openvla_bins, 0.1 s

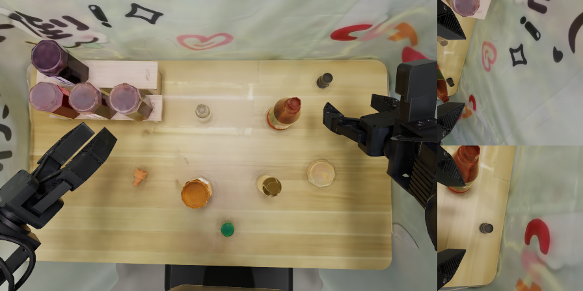R 264 -85 591, -8 -47 88, 99 -17 0, 86. L -183 -26 454, 57 -73 38, 67 14 -73, 87. Camera 785, -4 -7 -100

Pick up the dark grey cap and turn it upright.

131 119 144 126 127 122 172 133 131 134 122 154 137 172
